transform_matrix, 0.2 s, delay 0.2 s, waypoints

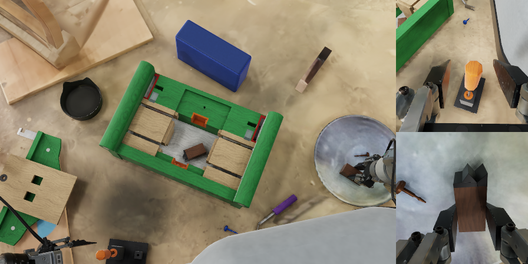R 223 -429 40, 15 15 -98, -71 71 0, 30. L 137 288 275, 0 -76 -65, -100 0 -1, 47. Camera 109 56 1221, 26 -5 -96, -20 -98 0
right matrix: -0.692 -0.705 0.153 0.223 -0.690 0.709 0.146 -0.429 -0.211 -0.004 -0.977 0.040; gripper: 0.030
left matrix: -0.012 -1.000 0.004 0.137 -0.646 0.005 -0.763 0.288 0.763 -0.012 -0.646 0.275; gripper: 0.047

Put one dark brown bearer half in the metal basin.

right matrix: -0.693 -0.704 0.154 0.224 -0.688 0.710 0.147 -0.429 -0.213 -0.004 -0.977 0.040; gripper: 0.041
left matrix: -0.014 -1.000 0.000 0.137 -0.646 0.009 -0.763 0.288 0.763 -0.011 -0.646 0.276; gripper: 0.048
